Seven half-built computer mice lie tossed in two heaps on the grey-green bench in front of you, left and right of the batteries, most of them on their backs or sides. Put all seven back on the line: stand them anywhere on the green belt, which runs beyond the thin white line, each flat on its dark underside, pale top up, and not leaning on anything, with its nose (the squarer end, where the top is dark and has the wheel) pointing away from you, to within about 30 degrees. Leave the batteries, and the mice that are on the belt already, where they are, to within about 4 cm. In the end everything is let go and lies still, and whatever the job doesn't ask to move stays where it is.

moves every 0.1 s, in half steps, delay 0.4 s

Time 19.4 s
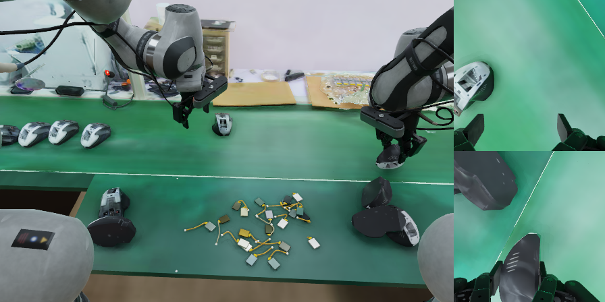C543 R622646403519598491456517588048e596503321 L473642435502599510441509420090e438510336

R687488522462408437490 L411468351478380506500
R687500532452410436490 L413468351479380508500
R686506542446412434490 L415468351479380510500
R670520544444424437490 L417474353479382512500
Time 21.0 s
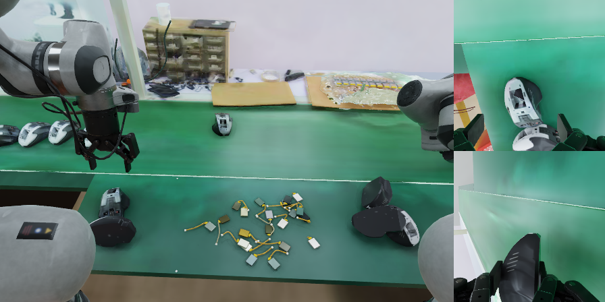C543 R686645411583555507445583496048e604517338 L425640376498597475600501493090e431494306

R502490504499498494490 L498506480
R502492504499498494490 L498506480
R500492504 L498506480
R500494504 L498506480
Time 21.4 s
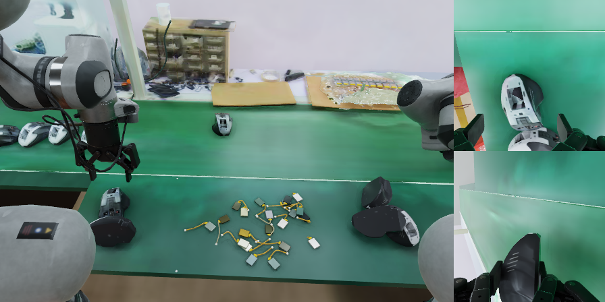C543 R686644412583555507445584495048e604517338 L425645373498597474600502497090e431495308

R500494502 L498506480
R502496502 L498506480
R502496502 L500504482
R502496502 L501502486
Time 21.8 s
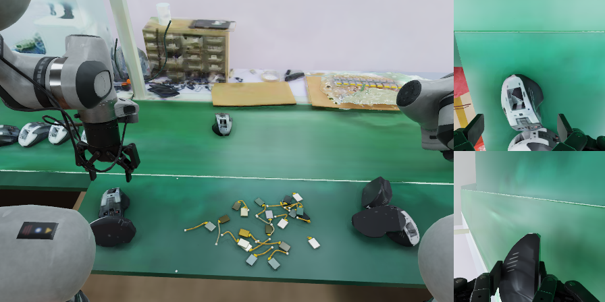C543 R686644412584554507446584495048e603517338 L425645373497597474600502497090e431495308

R502496502 L503500492
R502496502 L504498496
R500496502 L504496496
L504496498
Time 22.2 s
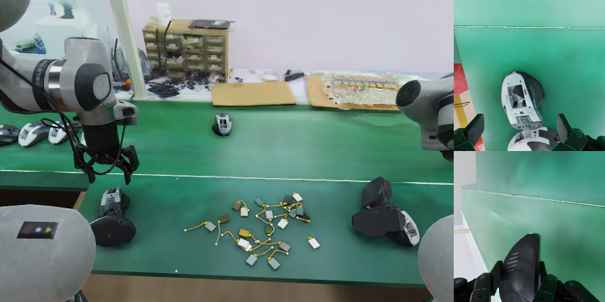C543 R686644412584554507446584495048e603517338 L424646372498596473600502498090e431495308

L504496498
L504496498
L504496498
L504496498
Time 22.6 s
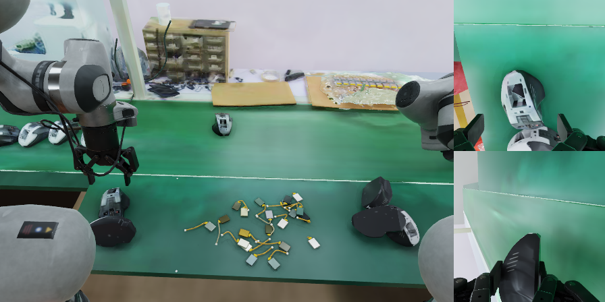C543 R687644412585553507447585495048e603517338 L424646371498596473600502498090e431495308

L502496498
L502496498
L500496498
L500496498
R500506498500500502490 L500504496
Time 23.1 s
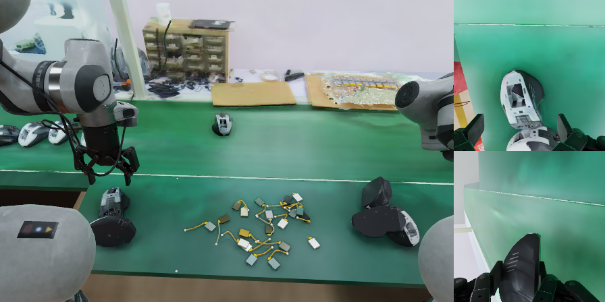C543 R687643412585553507448585495048e603518338 L425646371498596473600502498090e431495308

R502514496 L499512494
R501528492501500506490 L499534488
R503542490501500508490 L497554484500498498500
R501546492501500508490 L496572480
R502550496501498508490 L496582480
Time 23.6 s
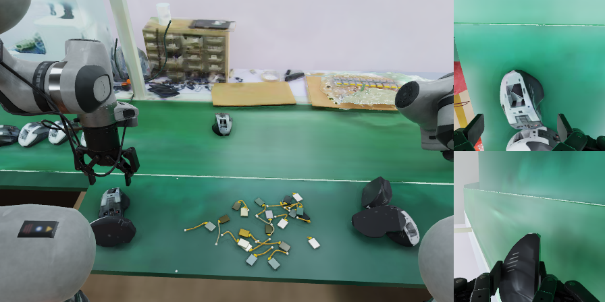C543 R687643412585553507448585495048e603518338 L425647371497596473600502498090e431495308

R502540502501498508490 L496578482
R503532506501498508490 L497570486
R501520508503498508490 L497552492
R501514508503498508490 L496538496
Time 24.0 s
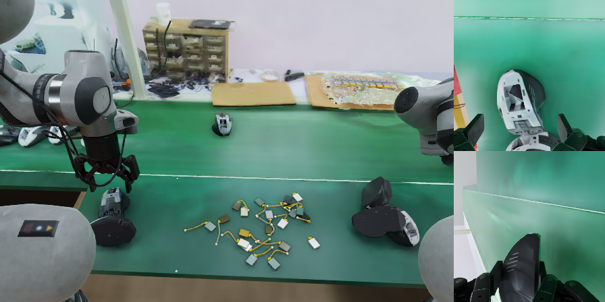C543 R687648410585553506448585495048e603519340 L424652369498597475600502499090e430496311

R503506508503498508518 L494524501
R506500505503498508518 L492516503
R506502505501498508518 L492512505
R504504504501498508512 L492510505
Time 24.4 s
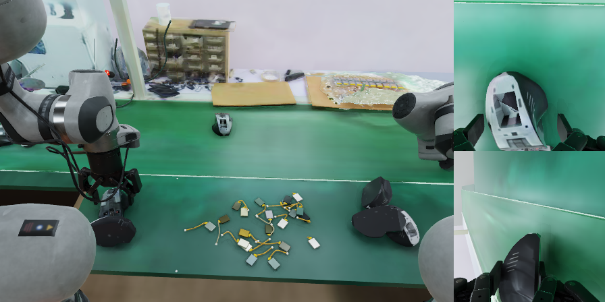C543 R687651410585553506447585495048e604521342 L425661366499597474600501499090e429498318

R494506503501498508500 L494510504498498500460
R486506501501498508500 L494508504498498500460
R470506501501498508500 L494508504498500500460
R454506498501498508500 L494508504498500500460
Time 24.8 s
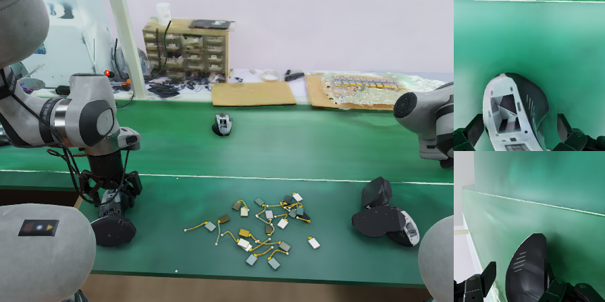C543 R688650410585553507448585495065e604521342 L425662366499597474600501499090e429499320

R439506495501498508500 L494508504498500500460
R429502490501500508500 L494510504498500500460
R428490484501500508500 L494510504498500500460
R430476480501502506500 L494510504
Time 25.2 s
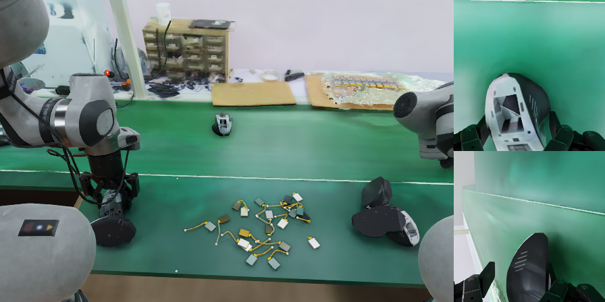C543 R687650411585553507448585495066e603521342 L425662366499597474600501499072e429499320

R434448476501506506500 L494510504
R435426473503508508500 L494510504
R437416467517518517500 L494496504
R436414459530528527500 L494480504
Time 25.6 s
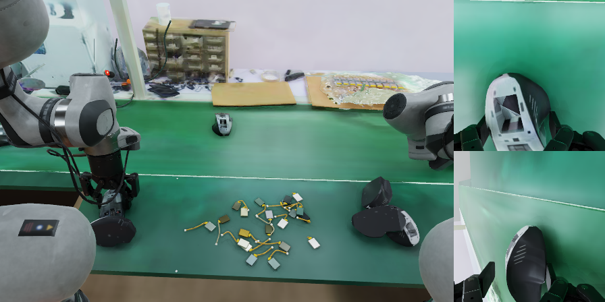C543 R679652412584554509446584494066e601520341 L425662366499597474600501499072e429499320

R437424449550546540500 L496444504
R433438446565560551500 L499408506498502498490
R429452444571570558500 L518384521501518494490
R429460444574576562500 L541372533505536490490
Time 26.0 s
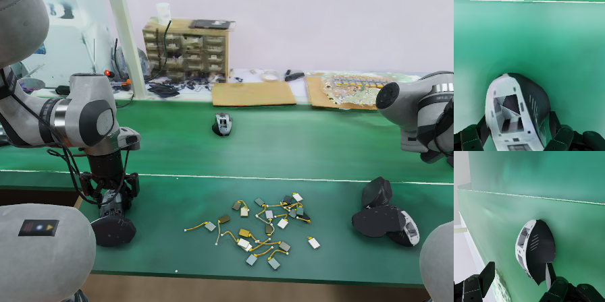C543 R672644412583556509444583502066e597514336 L425662366499597474600501499072e429499319

R429472446572584562500 L579386555508562481490
R429480450567588560500 L608406569510584477490
R430486452563594559500 L628430583512600475490
R428490456559596557500 L632448589512608475490
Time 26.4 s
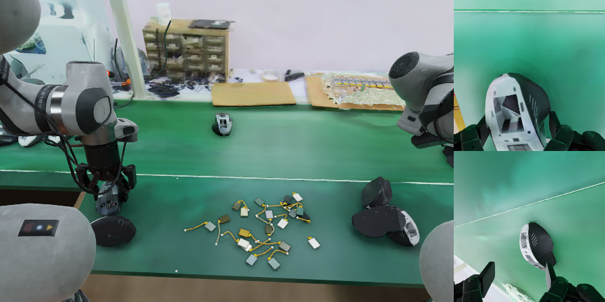C543 R664635407572569505436563543066e596505324 L424654368498597474600501496072e430497314

R428492460553600556500 L632464593510610477490
R430490462547602554500 L631476597510612479490
R433490464541606553500 L631488603510612481490
R437488465535608551500 L632496607511614483490
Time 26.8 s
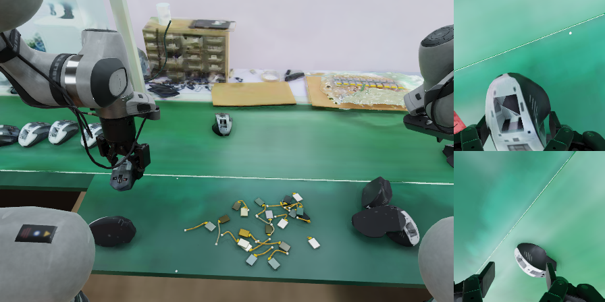C543 R656633400551586501454526585066e597499314 L437642380497599483590495456072e434494306

R439488465526610548500 L632502611511614487490
R441486463518612547500 L630504613513616491490
R439484463510614547500 L628504615514616495490
R439484463504614546500 L628502615514616497490
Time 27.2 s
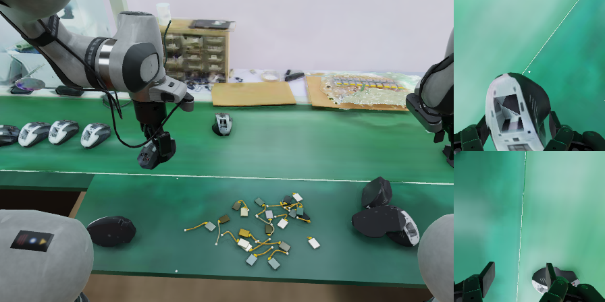C543 R647634394527596499502500600066e596497309 L455638394498600492552494415072e437495310

R441484465496614547500 L630502615514616499490
R443484465490614545500 L631500617514614501490
R445482469484612544500 L631502617514614505490
R449480472478612544500 L631502619517614507490
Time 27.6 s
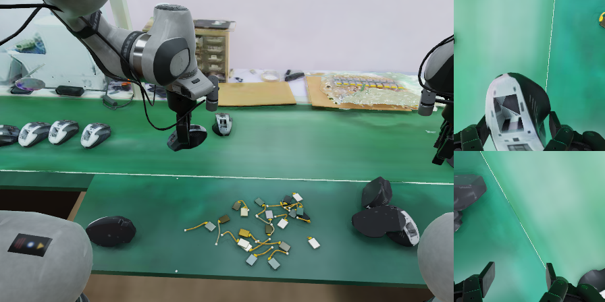C543 R638634389502600498557500582066e596496305 L473637410499600501497501400072e440500320

R452478474470610543500 L633508619517614511490
R454478476464610543500 L633514619517614513490
R454490482463598539500 L633522619515614517490
R455502488463586535500 L631530621516614519490
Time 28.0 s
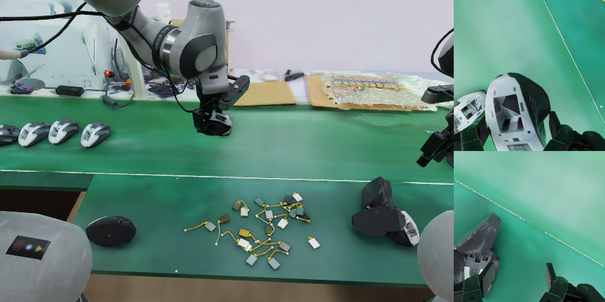C543 R629634383478598496590522537066e596495304 L491637425501600510443508418072e443506331

R455526496472560526500 L618542612514602521490
R456544502481540518500 L603552602512590521490
R464548507491524511500 L575566576507562515490
R471544509497514506500 L551574554503542512490
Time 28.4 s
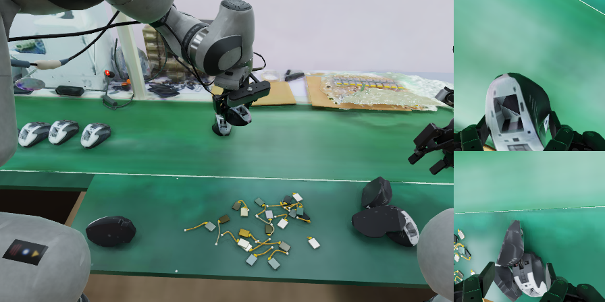C543 R620633377457590495589542481066e598496304 L509638441502598520407509464072e447517342

R483528513502508502500 L527564536501524508490
R493514517506506499500 L514550527501514506490
R500504518508506497500 L508524521502508504490
R502500518508506497500 L508504519502506504490
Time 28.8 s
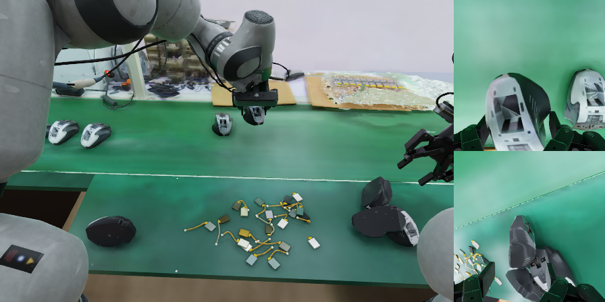C543 R614638375447585494579546459066e600497308 L523646453504597525400503505072e453530352

R501500516508506497500 L507492515
R501500516508504497500 L507488513
R501500516508504497500 L507488511
R501500516508504497500 L505490510
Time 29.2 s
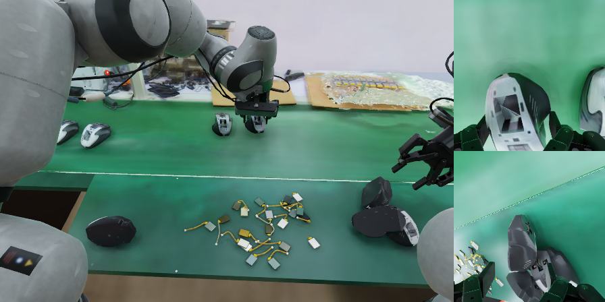C543 R612641374446584493578547458066e600498310 L524656455503597525401501511072e455538356

R501500516508504497500 L505492510
R501500516508504497500 L503492510
R501500512506504497500 L503492510
R501498506 L503492510
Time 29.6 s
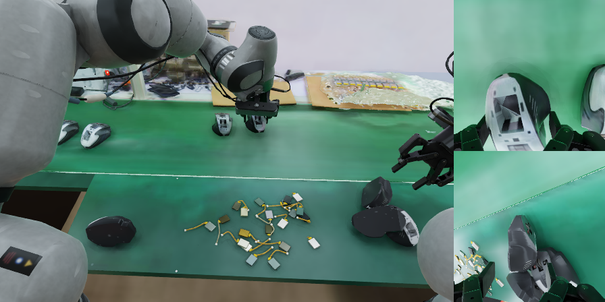C543 R612641375446584493578547458066e600498310 L525655455504597525401501512072e455539356

L503492508
R502496498 L503492508
R502496498 L503494506
R502496498 L503496506
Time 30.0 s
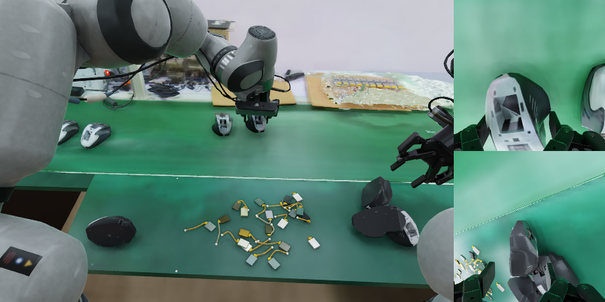C543 R612641377447585496577546457066e600498311 L525655455504597525401501512072e455539356

R502496498 L502496504
R502496498 L502496504
R502496498
R502496498
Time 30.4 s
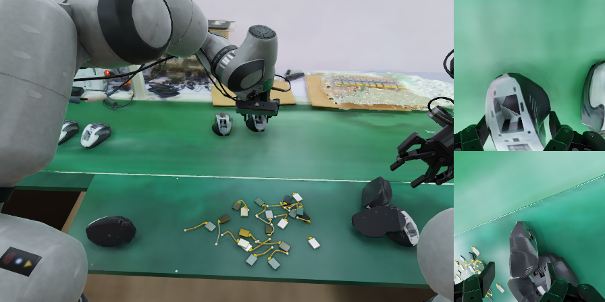C543 R612641377447585496578546457066e600498311 L525655456504597526401500513072e456539356

R502496498
hold
hold
hold
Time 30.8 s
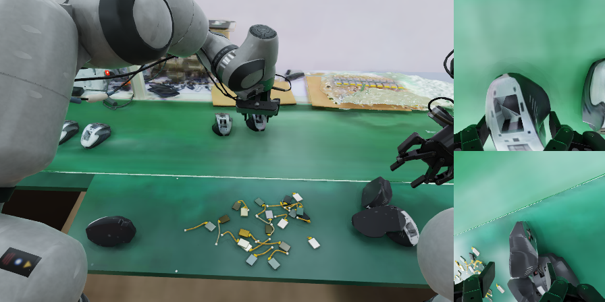C543 R612641377447585496577546457066e600498310 L525654456504596526401500513072e456539356

hold
hold
hold
hold
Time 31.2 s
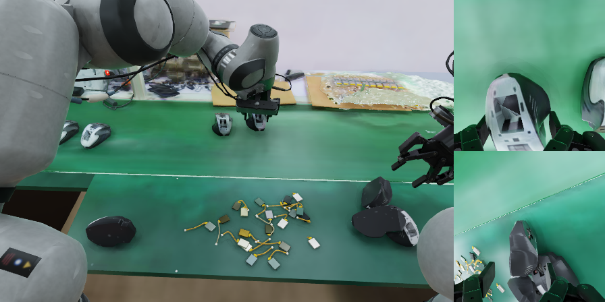C543 R612641376447585497577547457066e600498310 L525654457503597526401499514072e456539356

R494514503498500496500 L500508498
R486528503497500492500 L500514500
R472554502495500490500 L500526502
R460574501493500489500 L502536504
R458582500491500493500 L504540506
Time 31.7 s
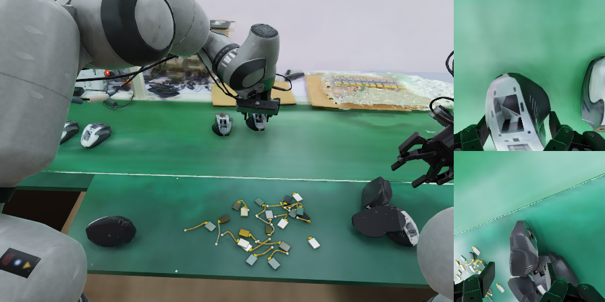C543 R612641376447585497577547457066e600498310 L525654457502597526401499514072e456539356

R460582499492500495500 L507540507
R472564500494502497500 L507530507
R484548503 L509520509
R492530505 L507514509
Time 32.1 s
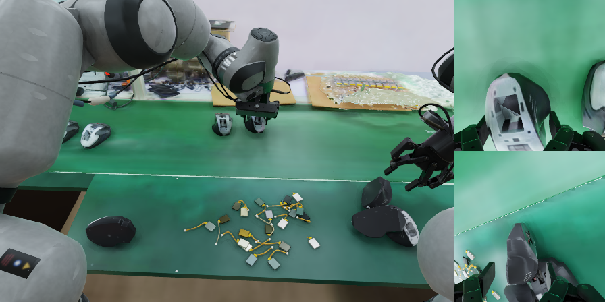C543 R609646376451587497580544458066e599499312 L525658456502597525401498513072e457541357

R496518504 L507514507
R499510506498498500460 L507512507504500498517
R499508506498498500460 L507512507504500498517
R499508506498498500460 L507514507504500498517
